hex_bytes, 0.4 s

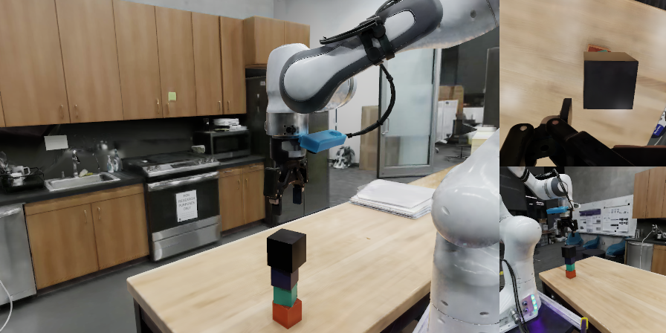R 78 245 713, 0 100 -1, -59 -1 -81, 89. Camera 521, -1 20 98, 100 3 0

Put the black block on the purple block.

done
